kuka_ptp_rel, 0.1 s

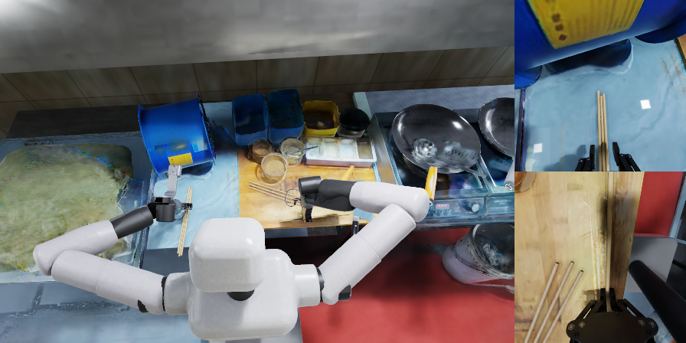R joints 120 51 -144 -115 -142 -40 -49, 316 -240 11, -7 0 -100, -100 -6 7, 5. L joints -105 70 126 -125 -129 23 50, 391 247 35, 42 -4 -91, -9 -100 0, 29. Camera -137 -46 1193, 50 -1 -87, -5 -100 -2

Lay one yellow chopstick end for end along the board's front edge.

R: PTP_REL {A1 0.03, A2 0.06, A3 0.00, A4 0.00, A5 0.05, A6 -0.11, A7 0.00}
R: GRIP(18.0)
L: GRIP(28.7)
